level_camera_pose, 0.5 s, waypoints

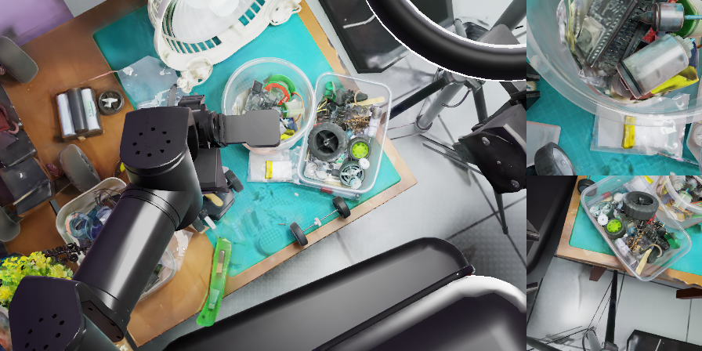R 283 1086 248, -34 94 6, 72 22 66, 33. L -87 1226 271, 13 99 11, 5 11 -99, 7. Camera 1246, 0 98 18, 100 0 0
R571772312466594506572522566033 L478807318513599511505511401007

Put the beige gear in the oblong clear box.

L480779313518597513499513401000
